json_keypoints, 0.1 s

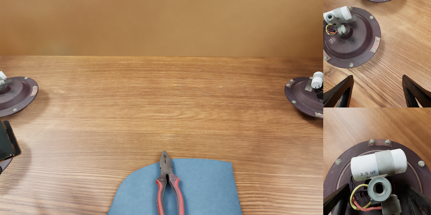R 487 -461 85, 43 54 -73, 77 -64 -2, 72. L 219 341 156, 46 33 -82, 55 -84 -3, 64. Camera 1 -1 531, 67 3 -74, 3 -100 -1
{"right": {"points": [435.5, -525.4, 171.7, 451.6, -431.3, 85.7, 522.1, -490.1, 83.6]}, "left": {"points": [163.3, 300.8, 254.5, 241.7, 305.5, 154.6, 195.7, 375.7, 157.1]}}

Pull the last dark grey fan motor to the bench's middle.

{"right": {"points": [436.7, -524.5, 172.4, 453.5, -428.8, 88.3, 524.6, -486.9, 86.5]}, "left": {"points": [154.4, 230.6, 235.1, 236.2, 229.3, 139.9, 204.1, 296.0, 140.2]}}
